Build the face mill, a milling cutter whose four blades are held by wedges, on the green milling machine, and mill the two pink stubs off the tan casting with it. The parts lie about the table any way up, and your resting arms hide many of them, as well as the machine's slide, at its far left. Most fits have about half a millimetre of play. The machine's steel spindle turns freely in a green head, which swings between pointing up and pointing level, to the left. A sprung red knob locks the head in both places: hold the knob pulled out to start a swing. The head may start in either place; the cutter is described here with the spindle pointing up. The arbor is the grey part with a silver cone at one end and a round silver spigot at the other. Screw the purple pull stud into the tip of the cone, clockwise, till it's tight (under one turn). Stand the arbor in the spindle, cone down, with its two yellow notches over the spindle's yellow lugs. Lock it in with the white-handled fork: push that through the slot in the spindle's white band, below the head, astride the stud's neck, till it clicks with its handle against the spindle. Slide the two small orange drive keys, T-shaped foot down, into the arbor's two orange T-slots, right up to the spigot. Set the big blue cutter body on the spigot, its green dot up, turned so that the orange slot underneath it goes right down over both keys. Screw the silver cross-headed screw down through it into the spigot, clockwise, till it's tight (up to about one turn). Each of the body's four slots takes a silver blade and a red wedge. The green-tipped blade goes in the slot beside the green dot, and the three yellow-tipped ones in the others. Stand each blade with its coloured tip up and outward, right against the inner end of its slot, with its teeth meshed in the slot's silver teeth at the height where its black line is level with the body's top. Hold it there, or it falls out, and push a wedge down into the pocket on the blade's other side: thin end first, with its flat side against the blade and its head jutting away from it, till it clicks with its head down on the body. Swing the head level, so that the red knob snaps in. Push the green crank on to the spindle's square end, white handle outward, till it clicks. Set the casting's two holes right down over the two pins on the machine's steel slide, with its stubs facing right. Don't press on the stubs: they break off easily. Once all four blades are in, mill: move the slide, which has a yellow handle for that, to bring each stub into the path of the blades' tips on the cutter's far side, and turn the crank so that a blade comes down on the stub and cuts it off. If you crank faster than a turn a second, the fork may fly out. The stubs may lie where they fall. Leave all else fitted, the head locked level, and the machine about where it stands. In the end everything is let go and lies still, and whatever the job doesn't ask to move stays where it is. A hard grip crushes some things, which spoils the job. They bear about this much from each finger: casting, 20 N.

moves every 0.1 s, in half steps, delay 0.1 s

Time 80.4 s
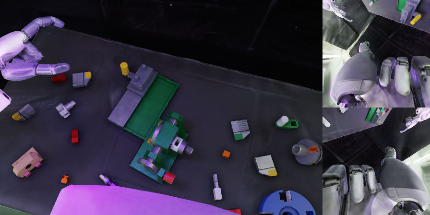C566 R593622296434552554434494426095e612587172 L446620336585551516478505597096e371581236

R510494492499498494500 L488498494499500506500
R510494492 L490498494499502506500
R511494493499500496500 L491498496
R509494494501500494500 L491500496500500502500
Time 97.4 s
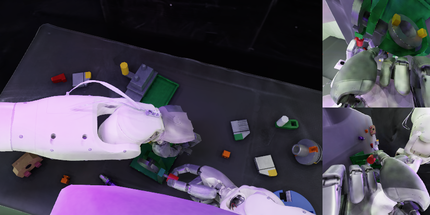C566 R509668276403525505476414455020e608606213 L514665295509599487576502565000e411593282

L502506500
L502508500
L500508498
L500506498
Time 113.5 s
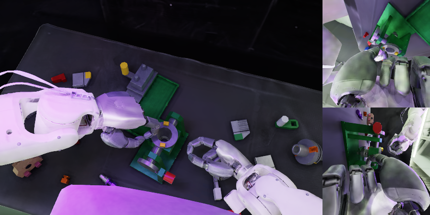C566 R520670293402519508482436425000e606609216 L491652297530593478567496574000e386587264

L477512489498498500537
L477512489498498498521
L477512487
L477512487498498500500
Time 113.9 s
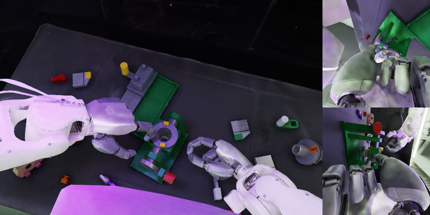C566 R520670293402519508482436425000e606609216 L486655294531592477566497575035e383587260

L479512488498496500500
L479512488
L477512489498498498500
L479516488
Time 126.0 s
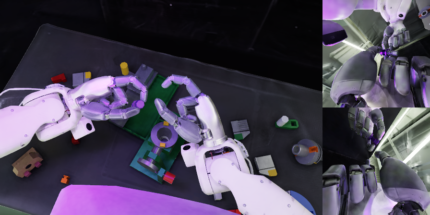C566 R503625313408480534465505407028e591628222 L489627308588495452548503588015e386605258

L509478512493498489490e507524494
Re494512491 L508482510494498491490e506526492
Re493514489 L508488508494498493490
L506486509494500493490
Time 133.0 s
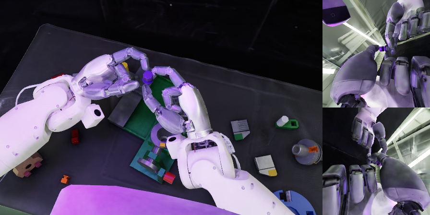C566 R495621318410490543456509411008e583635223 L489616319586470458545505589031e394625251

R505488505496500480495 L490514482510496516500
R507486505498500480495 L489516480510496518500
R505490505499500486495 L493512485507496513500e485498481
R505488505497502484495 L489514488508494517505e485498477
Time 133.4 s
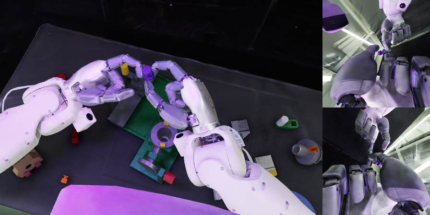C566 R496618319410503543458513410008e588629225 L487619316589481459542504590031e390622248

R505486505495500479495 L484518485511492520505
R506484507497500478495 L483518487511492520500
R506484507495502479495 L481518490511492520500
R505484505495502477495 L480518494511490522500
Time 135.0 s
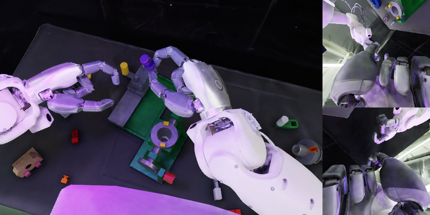C566 R497612321415529543461519410008e593619230 L474624315588545483522495597035e374599240

L512478508507504511500
L514476507504504509500
L514476509504504507500
L514476509506504507500
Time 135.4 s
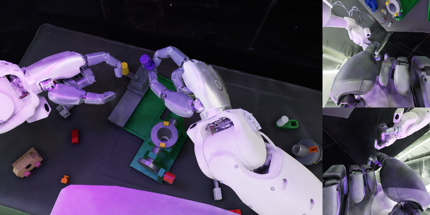C566 R497612321415529543461519410008e593619230 L476620317583553483524493597035e375599242

L514476507506504509500
Re505490503 L512480506504504507500
Re505488505 L512478506504504507500
L512476506504504509500
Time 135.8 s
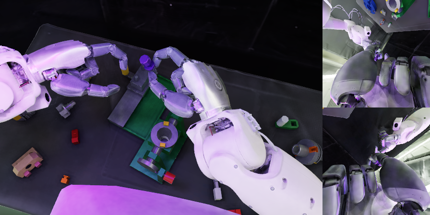C566 R497612321415529543461519410008e594618230 L479615318579559483528491596035e377602246

L512474506506504509500
L512474506506504509500
L512474506506504509500
L512474506506504507500
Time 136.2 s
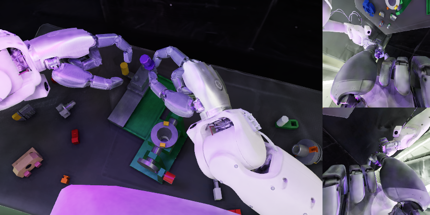C566 R497612321415529543461519410008e594618230 L481609319574565483531489594035e380603250

L512476506504504507500
L507486503503502505500
L504486501503502505500
L505482503504502507500
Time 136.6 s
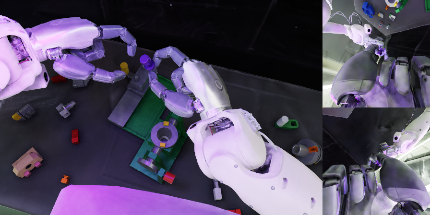C566 R497612321415529543461519410008e594617230 L483605320571569483534488593035e382604253

L505480503506502507500
L505482503506502507500
L503484503504502507500
L502486502503502505500
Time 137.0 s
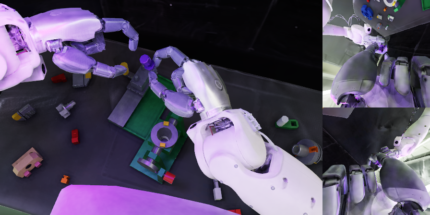C566 R497612321415529543461519410008e594617230 L484601321566573484536487592035e384604256

L502488502503500505500
Re503488503 L502490502503500505500
Re505488505 L504488501
L502490502503502503500
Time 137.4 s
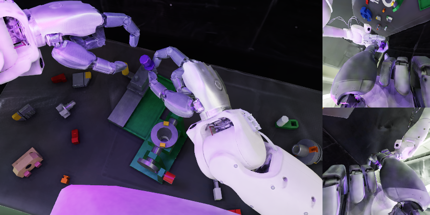C566 R497612321415529543461519410008e594616231 L484599321564576486537486592035e385603258

L502492502e501488506
L502494500502500502500
L502494502503500503500
L504496501503500505500
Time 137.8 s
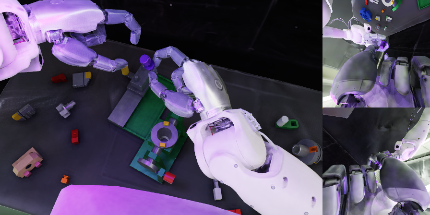C566 R497612321415529543461519410008e594616231 L485597321562577487538486591035e385602259

L506496501503500505500
L506496501503502505500
L506496501503502505500
L506496501503500505500
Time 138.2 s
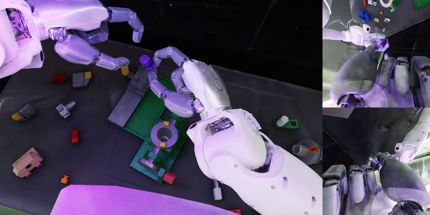C566 R497612321415529543461519410008e594616231 L486596322559580488539485591035e387602261

L506496501
L506496501503500503500
Re503488503 L506498501503502505500e499484506
Re503488505 L506496501503502505500e499482506
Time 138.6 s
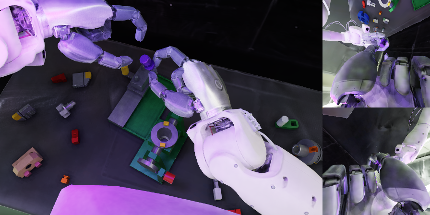C566 R497612321415529543461519410008e594616231 L487596322556582490539485591035e388601263

L502494500
hold
hold
hold
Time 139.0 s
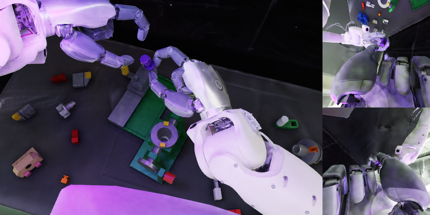C566 R497612321415529543461519410008e595615231 L488595322555583490540484590035e388599264

hold
hold
hold
L504508499504500499500
L505514497506502499500
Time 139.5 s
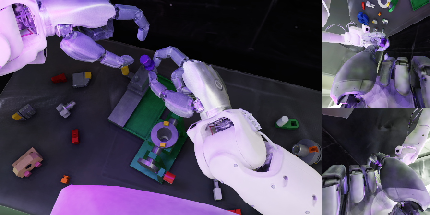C566 R497612321415529543461519410008e595614231 L488595322555583490540484590035e388599264

L507514494504504499500
L507512494504504499500
L505510497
L505510497503502497500
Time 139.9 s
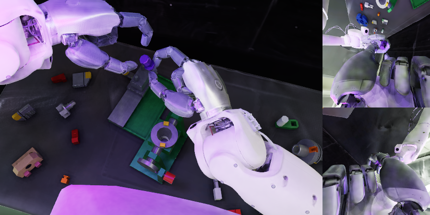C566 R497612321415529543461519410008e595614231 L489598321555583492542480589035e387600263

L505510497
L503508497
L504506499
L504506499
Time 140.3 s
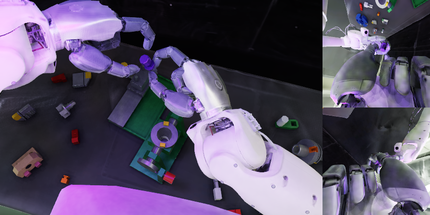C566 R497612321415529543461519410008e595614231 L490600320556583493542479588035e387601262

L504506499
L504504501
L504504501
L504506499
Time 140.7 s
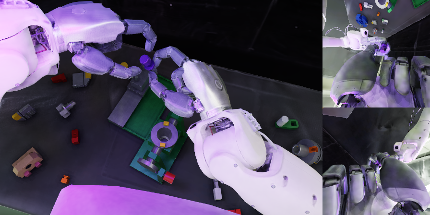C566 R497612321415529543461519410008e595614231 L491601320556583493542479588035e387601262

L504506499
L506506499
L504504501
L504504501
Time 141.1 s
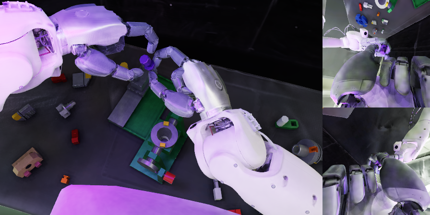C566 R497612321415529543461519410008e595614231 L492602320556583493542479588035e388602262

L504504499
L504504499
L504504499
L502502500502502500463
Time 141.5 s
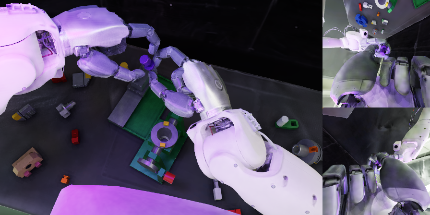C566 R497612321415529543461519410008e595614231 L492603320556583493542479588035e388602262

L500500502502502500463
L500500500500500500488
L500500500500500500488
L500500500500500500488
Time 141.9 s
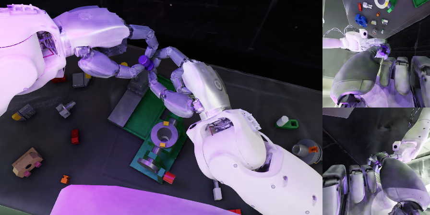C566 R497612321415529543461519410008e595614231 L493604320556583493543478588015e388602262

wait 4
R500500502498500500522
R500500502498500500522
R500500500500500500513
hold
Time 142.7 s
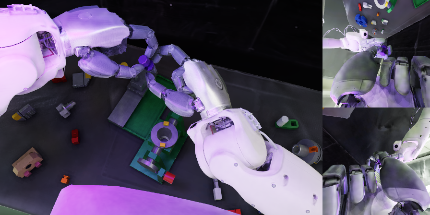C566 R498612321415530543461518410024e595614231 L493604320556583493543478588015e388602262

hold
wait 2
R509498494 L496508499497498495490
R520494489 L489516496492498492490
R526492488 L485520495490498492490
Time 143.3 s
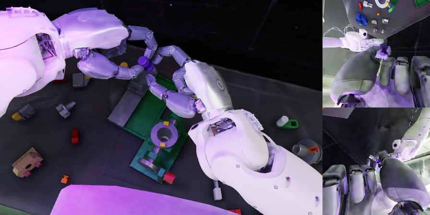C566 R499612320415529543461519410024e596614230 L492605320558581492542479588015e387603261

R524492488 L485520497492498490490
R524492488 L487520497492498490490
R525502492499500496500 L487518497492496492490
R523512495498500492500 L489514498494496493490
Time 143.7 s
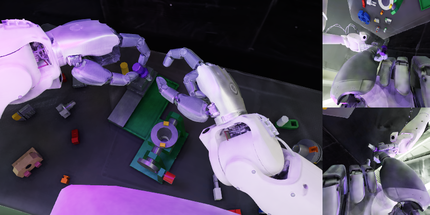C566 R504610318415530543461519410025e600612226 L489609319564576488539482590015e384602257

R523514495498500492500 L489512498494498493490
R523514495496498493500 L489512498494498493490
R523514495496498491500e515480486 L489514498495498495490
R523514495498500490500e514480489 L489512496495498495490
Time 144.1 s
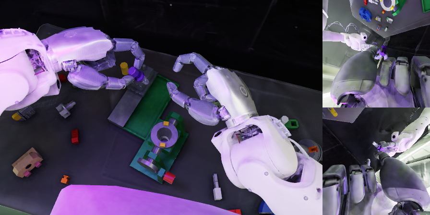C566 R509614317416536541463519409025e603610222 L487612318568572486536484592015e381602254

R524514497498500492500 L489512498496496493490
R523514495496500493500 L489512498496498493490
R523514495496500493526 L487514497495498495490
R523514495498500492526 L485514497495496495490
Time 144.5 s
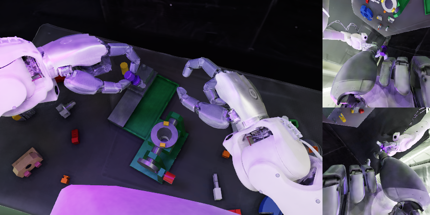C566 R514616315419542540465519408031e605607219 L484614318572568485534485593015e379601251

R523514495498498490512 L487512497494496493490
R523514495496498491500 L487512497496496493490
R524514497496500493500 L487514497496496493490
R522514497498500492500 L485514497495496495490
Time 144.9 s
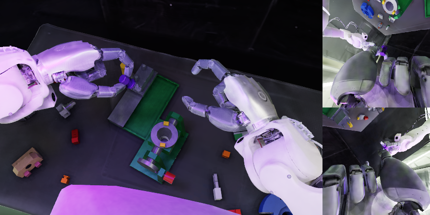C566 R519620314421548538467519408050e607605216 L482617317576563485530487594015e377599248

R523514495498500492500 L485514497495496495490
R523514495496500493500 L487512497496498493490
R521514495496498493500 L487512497497496495490
R523514495498498492500 L485514497497494495490
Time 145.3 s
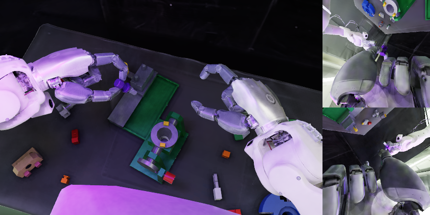C566 R523623313424553537468519407050e609604213 L479620316579559485527489596015e375596245

R523514495498500490500 L483516498497496495490
R524514497498500490500 L483516496495496495490
R524514497496500493500 L485514495494494493490
R523514495496500493500 L485514495496494493490
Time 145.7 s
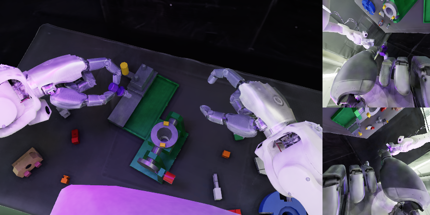C566 R528626312427559535470519407050e610602210 L475623315582555486523491597015e374593243

R523514495498500492500 L483514496497496495490
R523514495498498492500 L485514497497496495490
R523514495496498491500 L492508500497494495490
R523514495496500491500 L498502502497494497490
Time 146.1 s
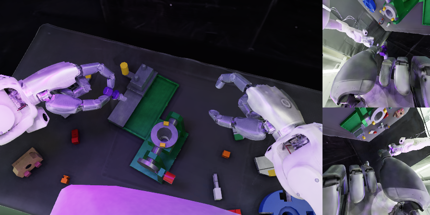C566 R533629311430563533472519406050e611601208 L472626315585551488519492598015e373591241

R524514497498500492500 L501500504497494497490
R524514497498500492500 L501500504499494494490
R523516495496500491500 L501502504499494496490
R523514495496498491500 L501502504497494497490
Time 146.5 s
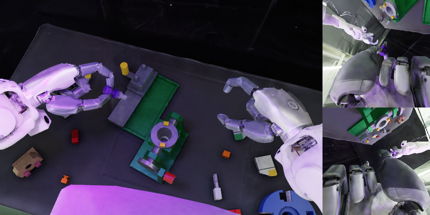C566 R538632310435569532473518405050e612599206 L472626315587548491514493599015e373591241

R523514495498498492500 L501500504497494495490
R523514495498500492500 L501500504497496495490
R523514495496500493500 L509494504
R523514495498500492500 L518488506
